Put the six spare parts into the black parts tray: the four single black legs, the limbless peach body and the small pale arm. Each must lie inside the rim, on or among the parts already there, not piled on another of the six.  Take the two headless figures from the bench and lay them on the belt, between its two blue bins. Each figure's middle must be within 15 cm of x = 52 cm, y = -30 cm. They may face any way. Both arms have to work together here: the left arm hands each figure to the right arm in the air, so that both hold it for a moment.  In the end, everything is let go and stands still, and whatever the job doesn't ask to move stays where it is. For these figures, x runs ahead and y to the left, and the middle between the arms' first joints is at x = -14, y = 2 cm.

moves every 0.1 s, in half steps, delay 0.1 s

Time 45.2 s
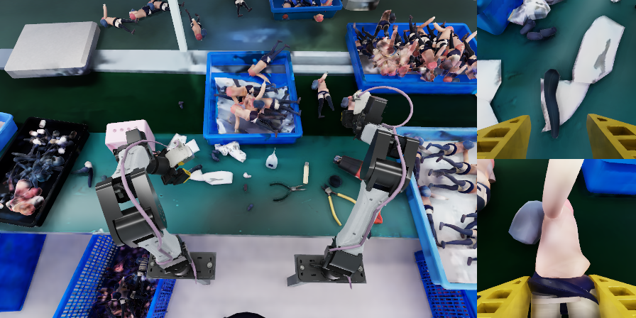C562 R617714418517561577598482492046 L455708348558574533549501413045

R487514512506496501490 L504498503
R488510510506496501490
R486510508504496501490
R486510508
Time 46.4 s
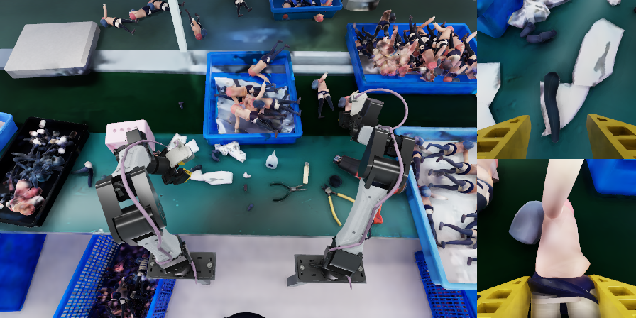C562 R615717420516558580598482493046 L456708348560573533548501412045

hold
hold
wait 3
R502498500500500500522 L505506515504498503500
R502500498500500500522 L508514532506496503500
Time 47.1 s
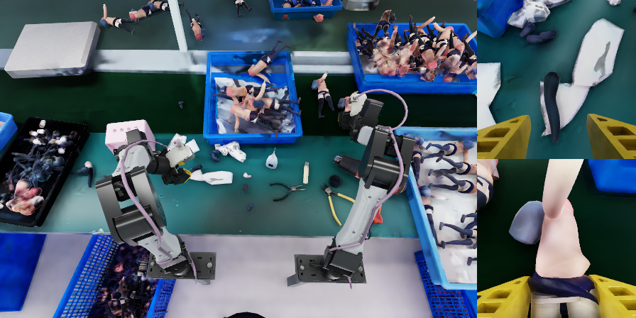C562 R615717420516559579598482494047 L456708348560573533548501412045

R502500498500500500520 L517526536
L522538533
R501504496 L520542522498496500500
R501504496 L518546514
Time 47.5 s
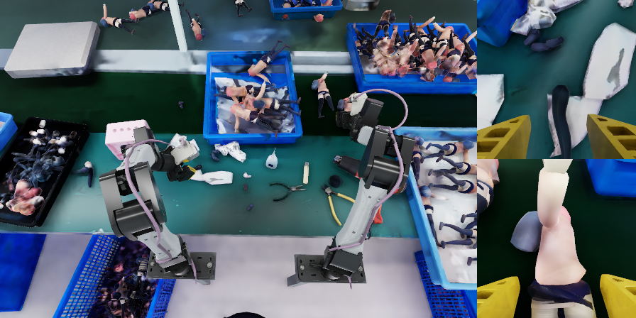C562 R615716421516558580598482493067 L459712353560572534547503412045

R501506496 L513540509
R501504496 L511534504498496502500
R499504496 L507524504
R499504496 L504520503
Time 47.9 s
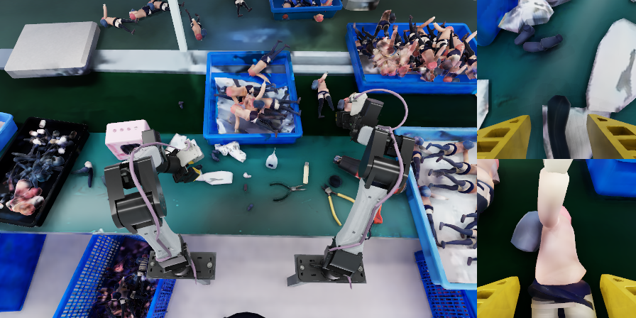C562 R615716421516558580598482493067 L462717354561572534547502412045

R498504498 L500514498
R498504498 L498512498
L498510498495496503500
L498510498495498503500
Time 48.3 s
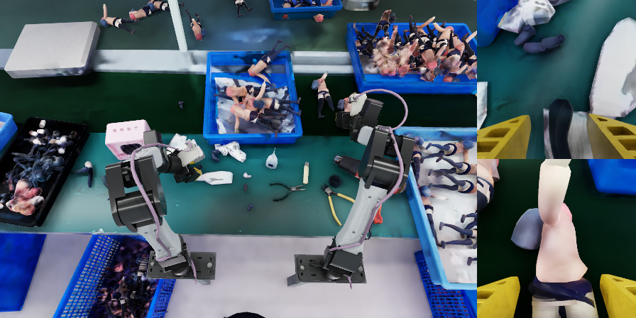C562 R615717420516559580598482494067 L462718354560572535547503412045

L499510496495498503500
L497508495495498503500
L496506497
L496504497
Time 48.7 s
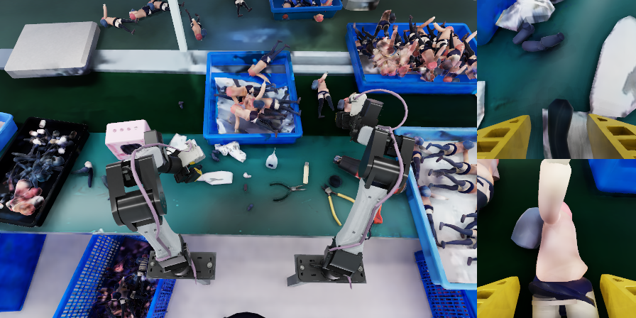C562 R615717420516559579598482494067 L462719354560572534547502412045

L498504498
hold
hold
hold
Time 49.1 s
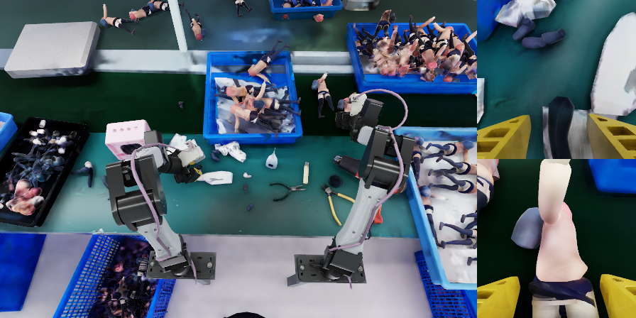C562 R615717420516559579598482494067 L462719354559573534548502412045

hold
L500500498500500500460
L500500498500500500460
L500500498500500500476
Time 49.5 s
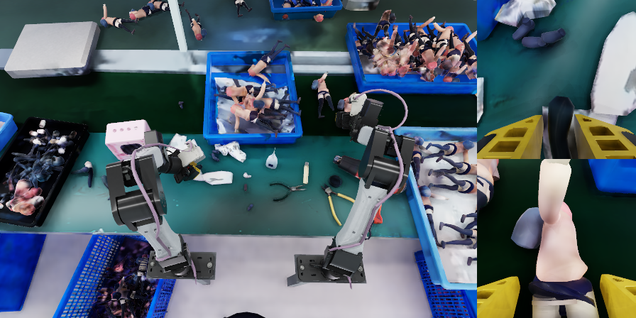C562 R615717420516559579598482494067 L462719354559573534548502412022

L500498498500500500482
L500498500500500498482
L500498500500500498482
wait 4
R500492490498500500500 L504486493494498499490
R496486479496500501500 L503476484488494498490
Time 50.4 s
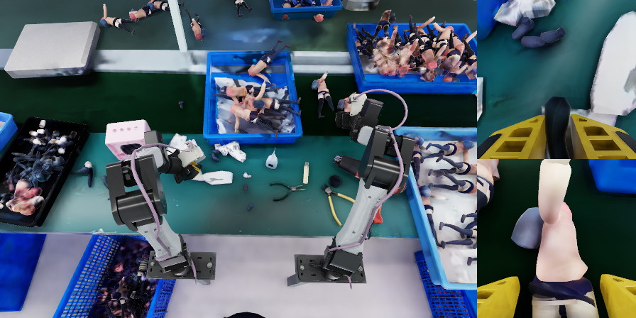C562 R615717420516559579598482494067 L462719354559573533548501412019

R492452458495500503500 L473444493490478500490
R489410443497500504500 L440412507497460506490
R468372424499498504500 L388406511500434512490
R448360412499496506500 L350418505499412514490
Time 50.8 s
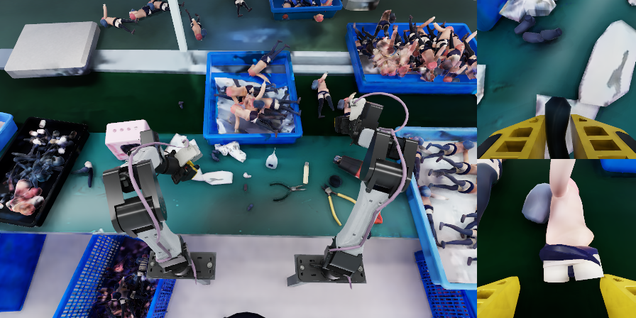C562 R613715412514564576599484495067 L459713351556575536557496418019

R418386396492492511500 L329442491493400513490
R402420387483488515500 L325456486490396510490
R382442383478484516500 L323460486492394511490
R379450380477482516500 L319458489494394511490
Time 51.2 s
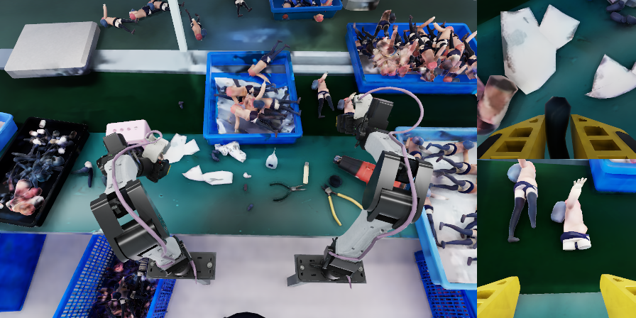C562 R603695397511565576599487498067 L436705349530579554590497456019

R387446388481482515500 L309450495499394514490
R398442396483482513500 L302444500505394517490
R417450416486484511500 L300450500505396517490
R428462429488486510500 L301460498503398515490
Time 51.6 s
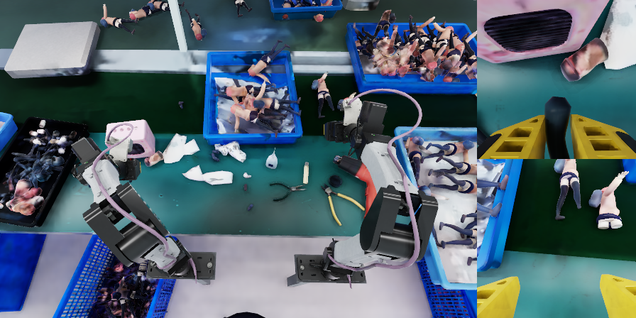C562 R586684382500569572599491508067 L412701346498582557600498507019

R449480447488490508500 L298466499503402515490
R463486460491492506500 L298466499505404517490
R476494475493496505500 L300466512507410518490
R485494485 L302468520509414518490
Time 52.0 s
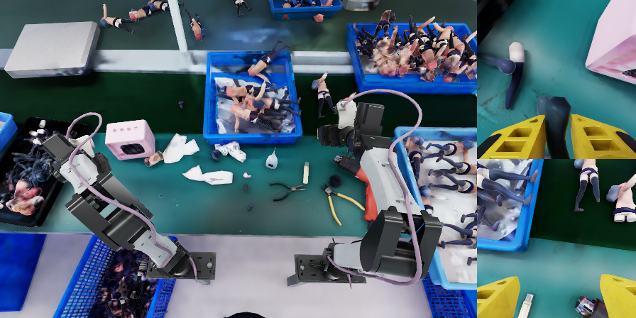C562 R579680375495572569599494513067 L386700347471584547586501551019

R488492489 L309472538509422518490
R491490492 L316478545509428518490
R491488494 L330482554509436518490
R491488494 L346488556507442516490
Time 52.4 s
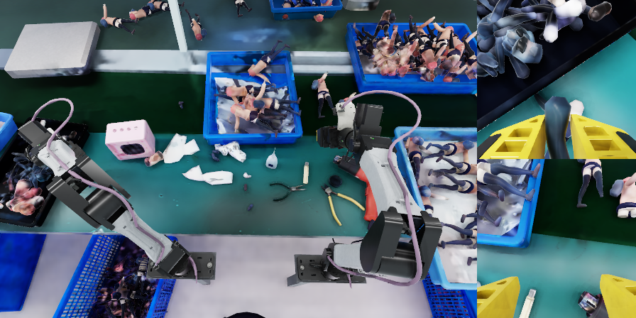C562 R578680374494573568599495514067 L359700357454581536564503577019

R493488496 L360488558509448518490
R494492497 L370486560510456520490
R498496500 L395502547511464518490
L419518537509472518490
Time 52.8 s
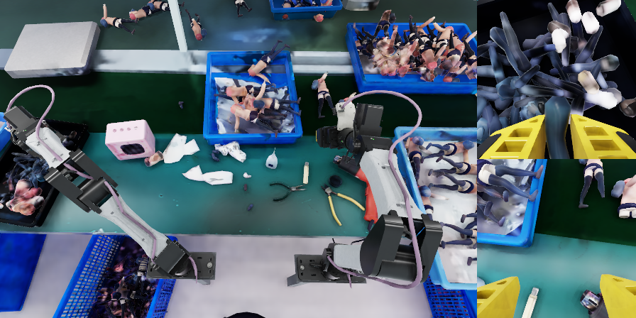C562 R577679373493573568599496514067 L337701369441576529545502589019

L455538514502480511490
L473542503498486508490
L482526499498490508490
L482512499500490510490
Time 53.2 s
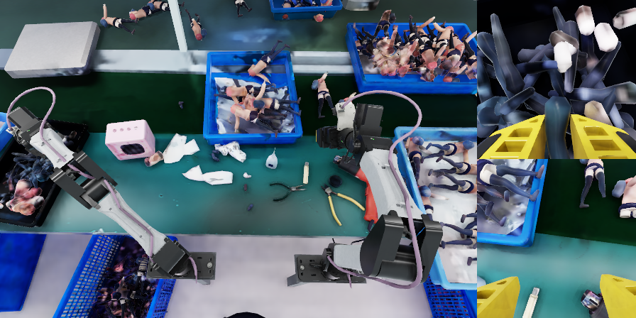C562 R577679373493573568599496514067 L332709372439576525539501592019

L480502500502492513490
L479496502502492513490
L479490504502494513490
L476482506503494515490
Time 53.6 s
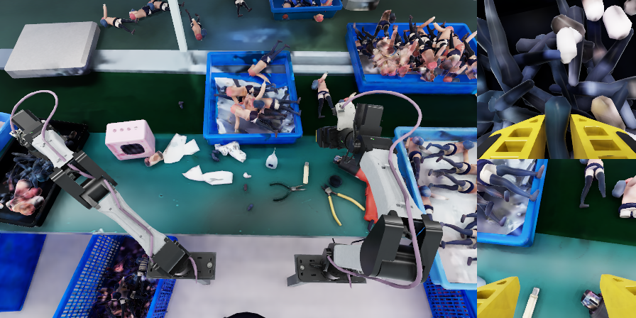C562 R577679373493573568599496514067 L332712371440577524538502592019

L477482504503494515490
L477482504503494515490
L481486502502494511490
L487488502500496508490
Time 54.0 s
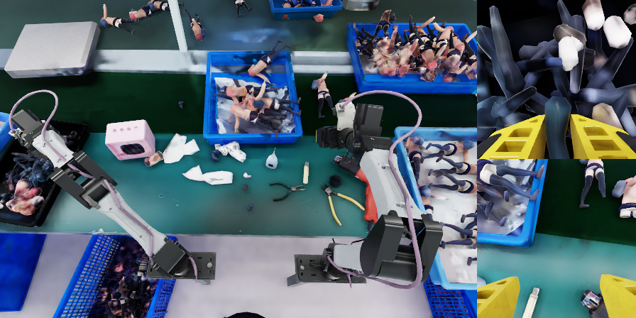C562 R577679373493573568599496514067 L331711372437574523537502593019

L493492503
L495494503
L497496504
hold
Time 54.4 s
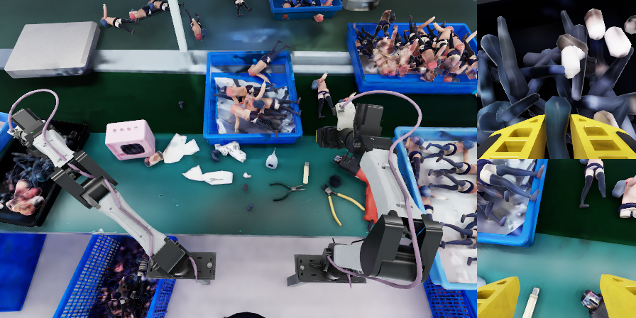C562 R577679373493573568599496514067 L330710372435572522536503593019

hold
hold
hold
hold
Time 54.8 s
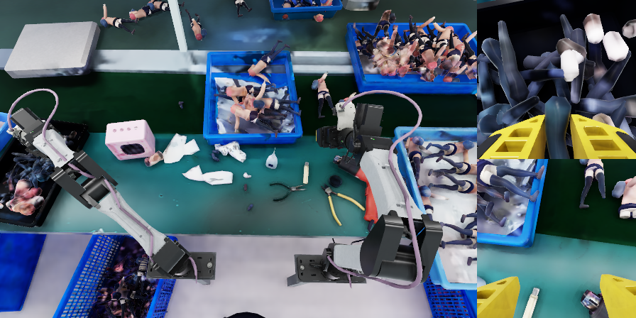C562 R577679373493573568599496514067 L329710372434572523536503593019

L502502498
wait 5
L503502496500500498540
L503504496498500498540
L507488497500500498540
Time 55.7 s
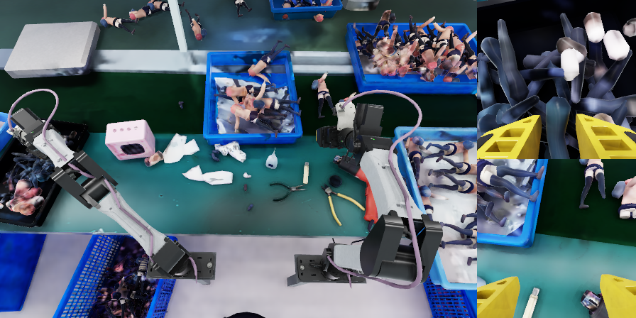C562 R577679373493573568599496514067 L329710372434572522536503593042

L509472498502500500538
L518426493509500508532
L526380491515500517514
L568374456517500520500
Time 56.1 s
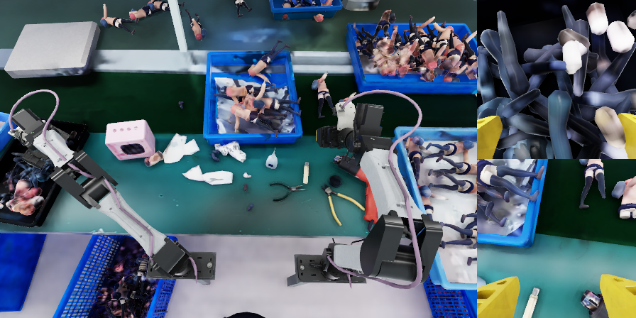C562 R577679373493573568599496514067 L332711370436574521535504593093

L593372431520500524500
L615396411522498525500
L611416412523498529500
L611438420523500529500
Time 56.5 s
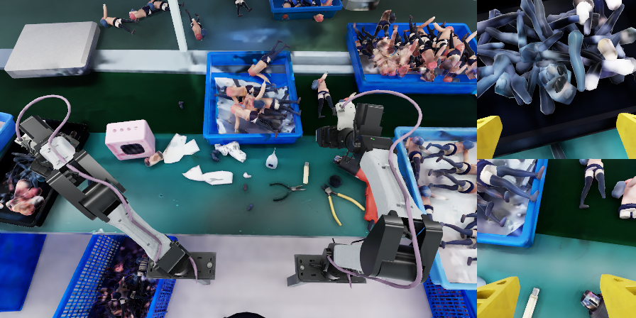C562 R577679373493573568599496514067 L351700356435572523535503594094

L615452423521500527500
L622456430521504527500
L625460433521504527500
L632466452521512527500
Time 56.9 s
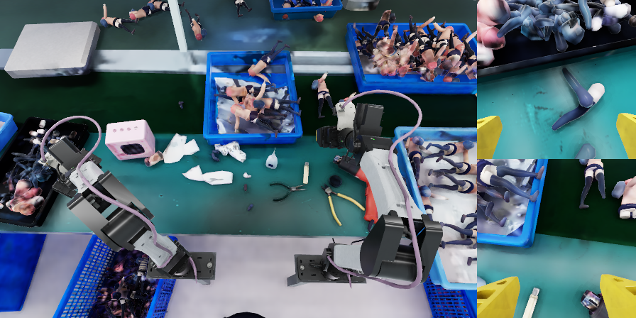C562 R577679373493573568599496514067 L374699341431567528537500593094

L637474468523516527500
L641482507525530527500
L642486534526538525500
L633492571526546521500
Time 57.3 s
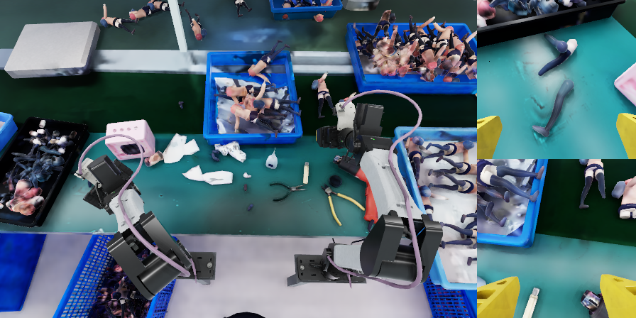C562 R577679373493573568599496514067 L400699336430558542550497587094

L625496588525550517500
L612502595524548513500
L604504594522544511500
L578516579517534507500
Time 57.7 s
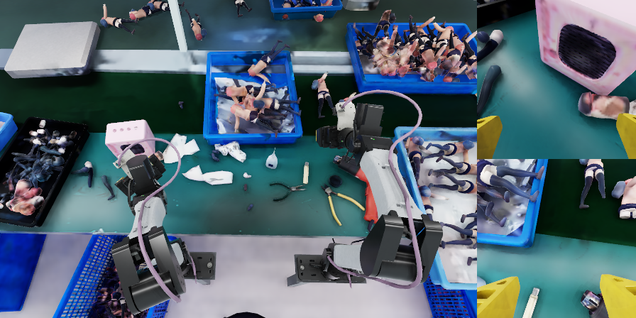C562 R577679373493573568599496514067 L422703348444551566574494567094

L556522566515526507500
L524520541511514506500
L505514525509506504500
L499496514511502504500
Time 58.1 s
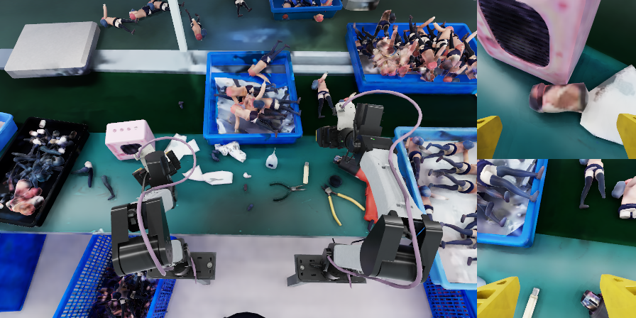C562 R577679373493573568599496514067 L431711357453551572582494557094

L500488508511502504500
L501484504509502504500
L502486502507502504500
L502490500506502503500
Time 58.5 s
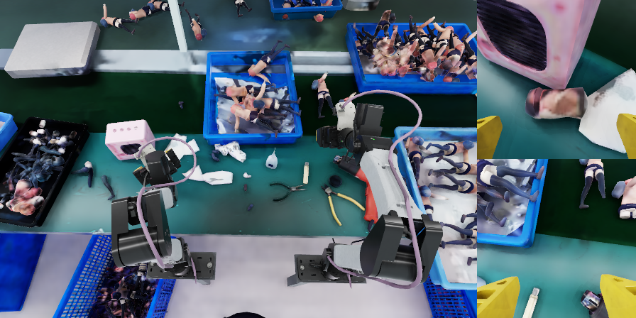C562 R577679373493573568599496514067 L431711358453549573582493557094

L502490500506502503500
L502492498
L502494498
L500494498
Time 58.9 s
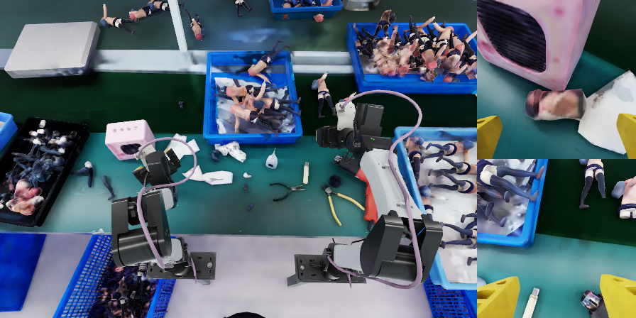C562 R577679373493573568599496514067 L431710359453547574582493557094

L500494500
L500494500
hold
hold
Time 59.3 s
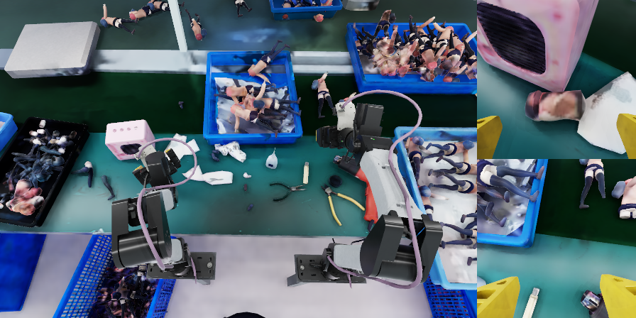C562 R577679373493573568599496514067 L431710359453546575582493556094

hold
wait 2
L496506509502500500500
L492508521506500501500
L486522528
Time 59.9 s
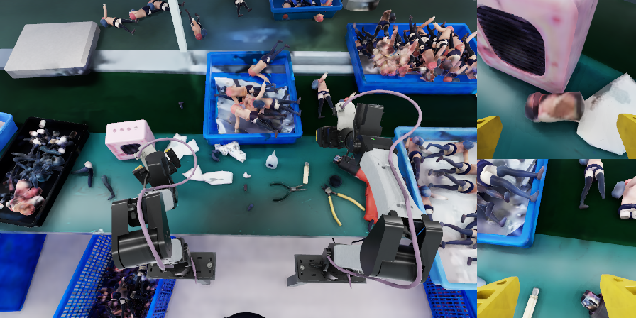C562 R577679374493573568599496514067 L431709359453545576583493556094

L484532531502498500500
L481528535
L480518539504498501500
L481510537506498501500
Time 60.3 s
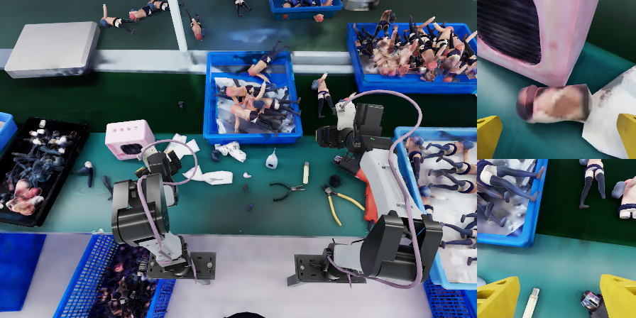C562 R577679374493573568599496514067 L430717361453548574583494556094

L481508533506498501500
L485508524
L488506520
L489500516
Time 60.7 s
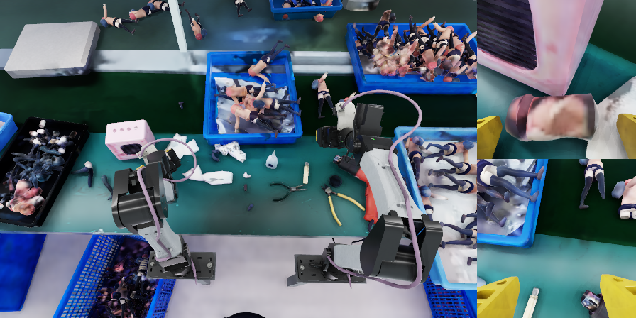C562 R577679374493573568599496514067 L428719364453548574582493556094

L491498515
L491498513
L491500513
L492500511
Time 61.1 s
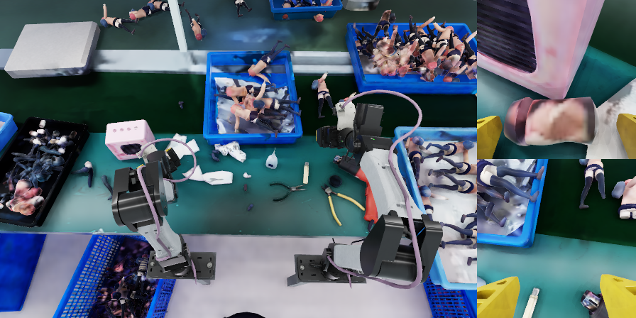C562 R577679374493573568599496514067 L428719365453546575582493556094

L492502511
L494500509
L497500504
hold
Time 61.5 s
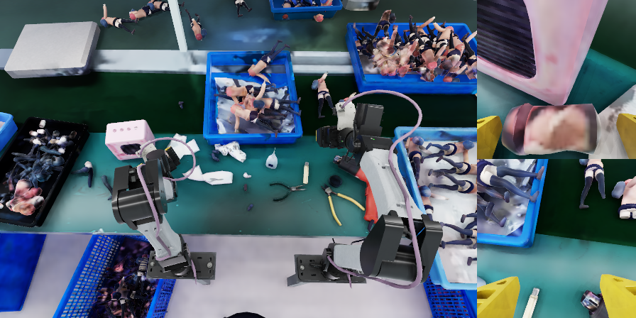C562 R577679374493573568599496514067 L427719366452546575582493557094

hold
hold
L496500499498498500460
L493498496498498500460
L493500496498498500460
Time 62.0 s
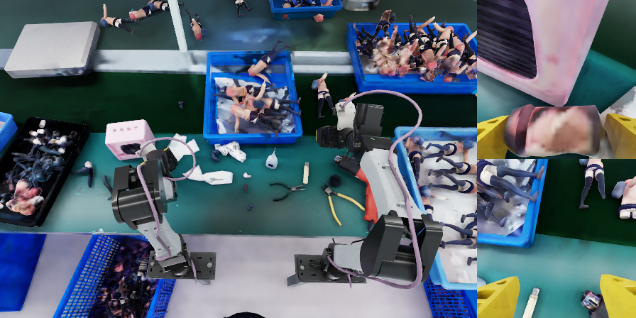C562 R577679374493573568599496514067 L427719366452546575582493557072

L497502495498500500460
L499502496498500500460
L499502496498500500460
L501502496
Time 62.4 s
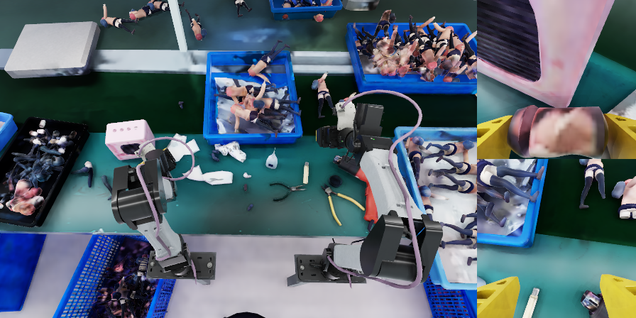C562 R577679374493573568599496514067 L426719366452546575582493557069

L499502496
L499502496
L501502496
L501502496
L501502496
L501500496
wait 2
L506504479492500498490
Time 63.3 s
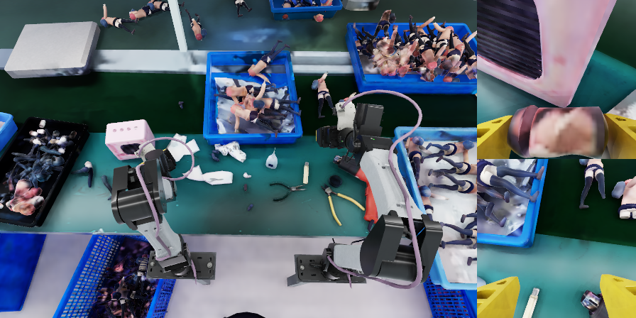C562 R577679374493573568599496514067 L426720366452547574582493557069

L512508462485502495490
L510476441488500498490
L506448430496500499490
L453438430500488500490
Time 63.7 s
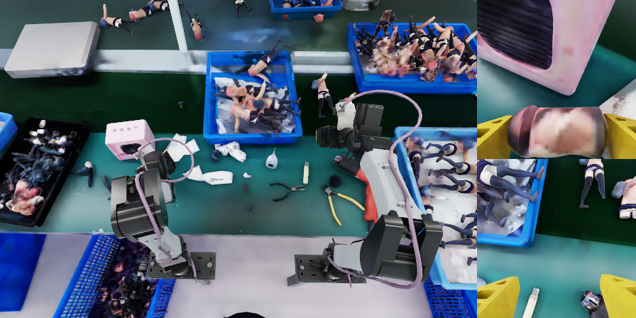C562 R577679374493573568599496514067 L427716360452549573581494558069

L402450436498478498490
L366474443493472496490
L360478454493474495490
L359470470498480498490
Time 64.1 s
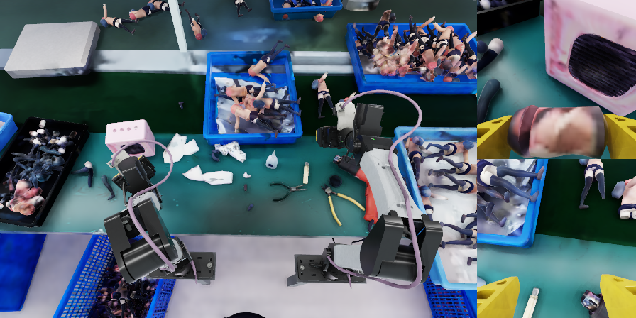C562 R577679374493573568599496514067 L409706349439547564570494571069

L355474480498484498490
L354490486497488495490
L353498490497492495490
L352504495499496496490
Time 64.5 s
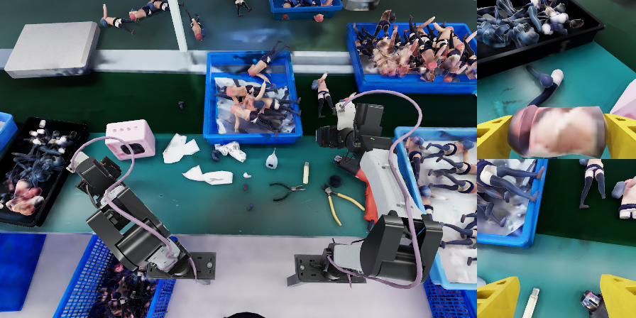C562 R577679374493573568599496514067 L382701344430547553558493581069

L351508499499498494490
L352510506499502494490
L351512510499504494490
L352512516499506494490
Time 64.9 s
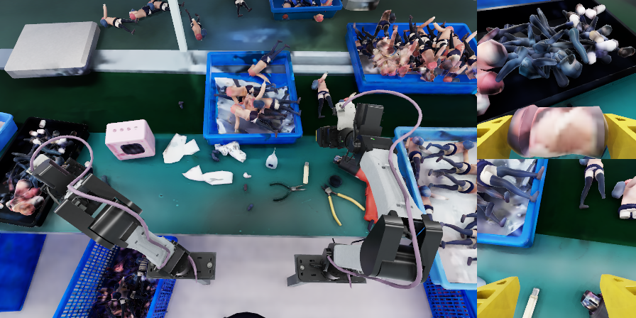C562 R577679374493573568599496514067 L355700341427549548552493585069

L353514520500508492490
L360510528500512492490
L365508533500512492490
L377506535501512496490
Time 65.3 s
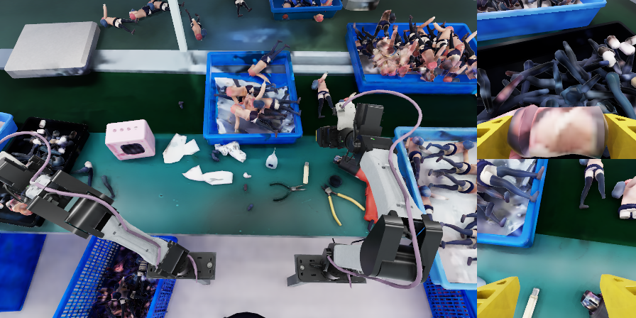C562 R577679374493573568599496514067 L328698343427548548551493585069

L385508537502512498490
L411534529500512498490
L430556523500510498490
L467582514499508494490
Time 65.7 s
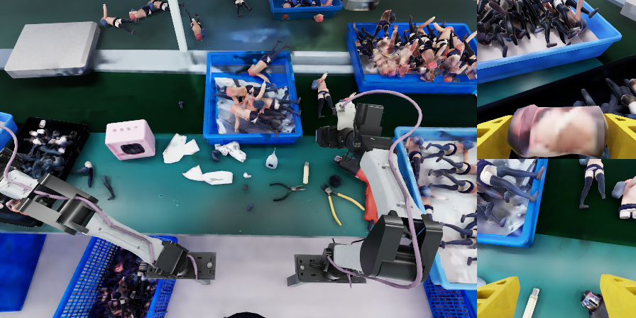C562 R577679374493573568599496514067 L307695348426543551554493584069

L487590512498506491490
L500574510500506492490
L502552511501506496490
L502534513502506498490
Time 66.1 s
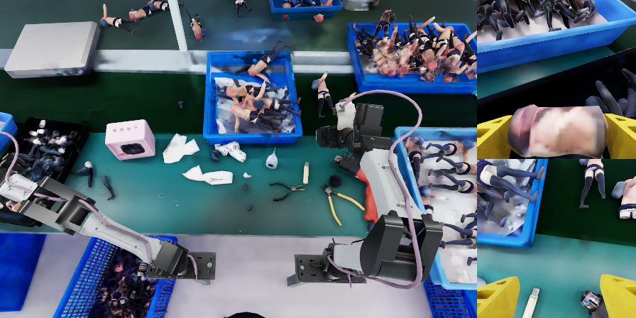C562 R577679374493573568599496514067 L305705348428547551555493584069

L500530510
L500530510
L500530510
L500528510
L500530510
L500528508
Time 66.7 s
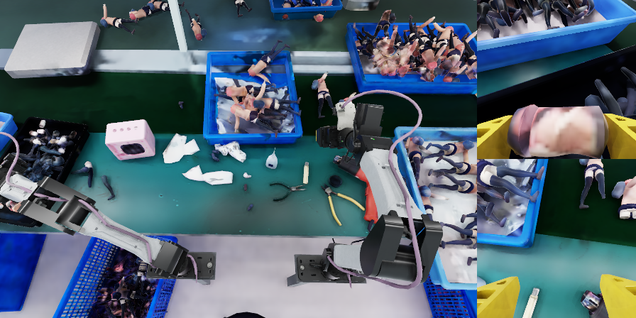C562 R577679374493573568599496514067 L305706348429547552555492583069

L501518506
L499506504
L500496502
L500496502
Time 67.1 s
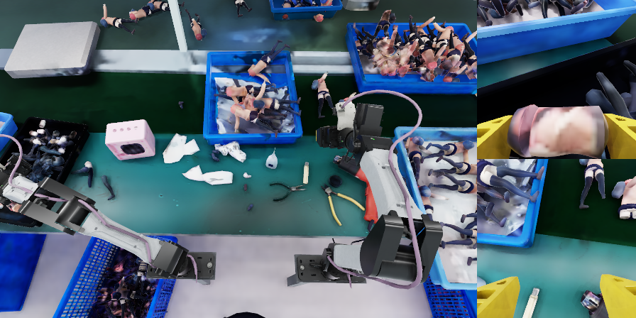C562 R577679374493573568599496514067 L305709349430547553556491582069

hold
hold
hold
L502500500500500500514
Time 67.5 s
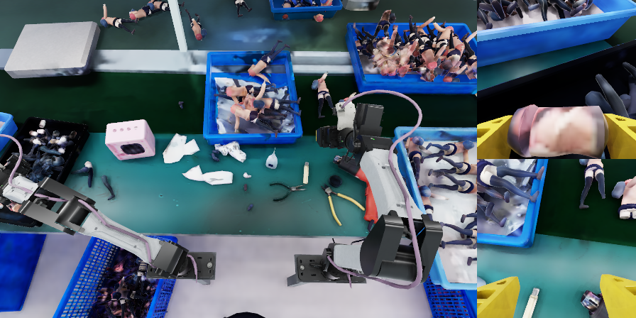C562 R577679374493573568599496514067 L305709349429547554557492582069

L502500500500500500513
L507492493498498498512
L514484489499498496500
L538466471499488484500
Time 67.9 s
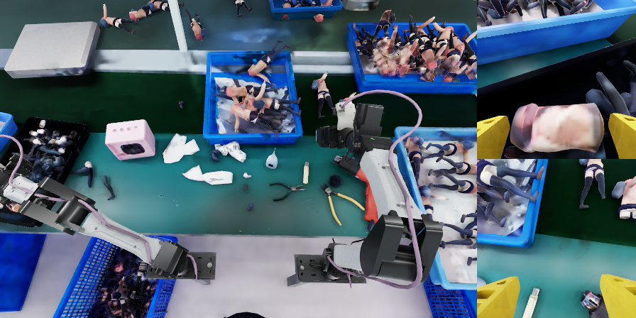C562 R577679374493573568599496514067 L305710349430547553557491582081

L558436454501478476500
L601428461498462459500
L631430477496450448500
L652446495493442442500
